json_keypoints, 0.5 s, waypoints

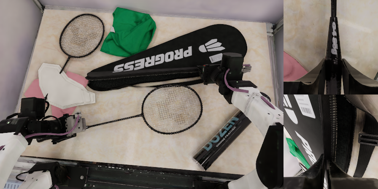R 482 -212 51, 63 10 -77, -76 -12 -63, 2. L 165 282 49, 13 -50 -86, -95 -32 4, 26. Camera 149 3 776, 25 3 -97, 10 -99 -1
{"right": {"points": [406.6, -223.8, 143.6, 490.1, -210.9, 57.7, 473.4, -213.6, 43.8]}, "left": {"points": [149.3, 342.1, 151.3, 143.6, 274.6, 49.6, 186.6, 289.3, 47.6]}}

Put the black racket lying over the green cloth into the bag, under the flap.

{"right": {"points": [413.6, -223.1, 158.4, 489.8, -210.8, 66.0, 473.7, -213.3, 54.5]}, "left": {"points": [140.1, 317.7, 140.8, 152.6, 258.7, 36.6, 171.0, 266.6, 36.2]}}
